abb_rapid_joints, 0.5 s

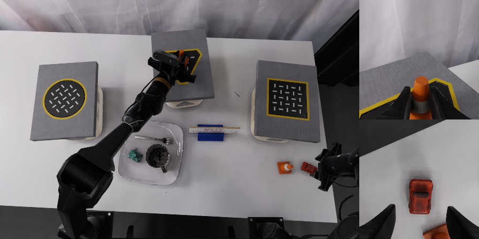R joints -45 98 -55 0 53 76, 225 -473 60, 1 0 -100, -91 42 -1, 57. L joints -31 121 -89 -20 -13 17, 563 20 206, 89 -37 -27, -39 -92 0, 21. Camera 148 3 859, 29 2 -96, 4 -100 -1
T_ROB_R: MoveAbsJ [-44.8,97.6,-54.6,0.5,52.8,76.5], vmax, fine, tool0;
T_ROB_R: g_MoveTo 56.9;
T_ROB_L: MoveAbsJ [-30.9,120.6,-89.3,-20.2,-13.2,17.2], vmax, fine, tool0;
T_ROB_L: g_MoveTo 20.7;

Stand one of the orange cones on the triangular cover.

T_ROB_R: g_MoveTo 56.3;
T_ROB_L: MoveAbsJ [-30.8,120.3,-89.2,-19.7,-13.7,16.5], vmax, fine, tool0;
T_ROB_L: g_MoveTo 0.0;
